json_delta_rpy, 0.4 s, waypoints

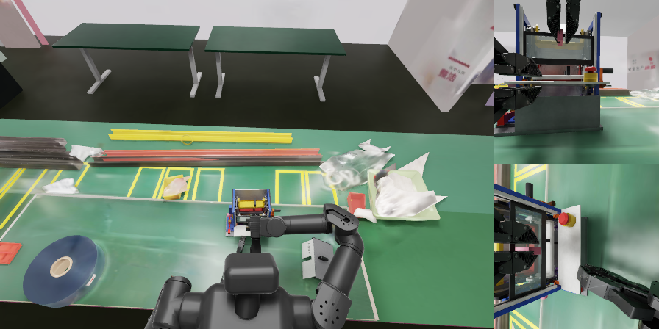R 437 -8 214, 51 3 -86, -7 100 0, 12. L 384 34 118, 98 -20 -2, -2 0 -100, 18. Camera -105 0 1324, 64 2 -77, 4 -100 1

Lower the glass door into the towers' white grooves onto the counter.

{"right": {"position": {"x": 0.5, "y": -1.1, "z": -37.1}, "rotation": {"roll": 0.0, "pitch": 0.3, "yaw": -0.3}, "grip": 0.00}, "left": {"position": {"x": 0.2, "y": 0.2, "z": -0.2}, "rotation": {"roll": 0.0, "pitch": 0.0, "yaw": -0.1}}}
